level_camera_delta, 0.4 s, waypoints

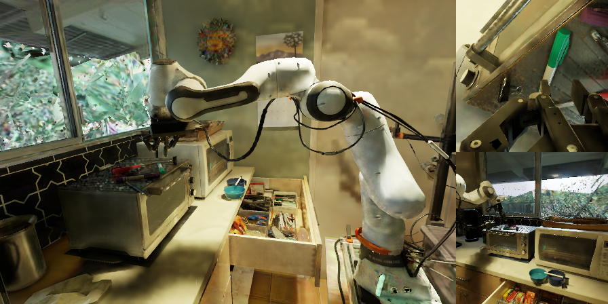R -263 191 839, -23 89 39, -86 0 -51, 30. Camera 517, -1 23 97, 100 4 0

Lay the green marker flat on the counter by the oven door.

R486545527500520500501
